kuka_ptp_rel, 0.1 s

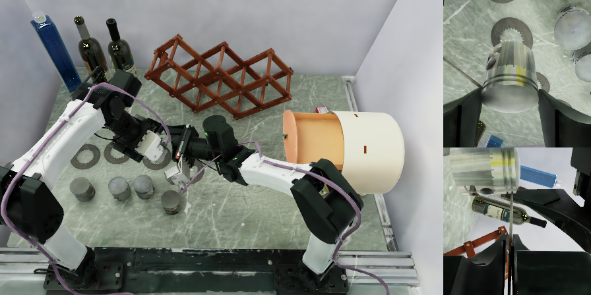R joints 44 102 60 24 -28 -107, 345 98 206, 28 92 -26, -6 29 95, 2. L joints -20 95 89 -72 16 102, 324 172 184, 9 -34 -93, -82 51 -26, 59. Camera -150 -23 944, 52 -3 -85, 0 -100 4

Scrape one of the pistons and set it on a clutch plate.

R: GRIP(0.0)
L: PTP_REL {A1 -0.19, A2 -0.08, A3 -0.10, A4 0.13, A5 -0.56, A6 0.64}
L: GRIP(17.8)
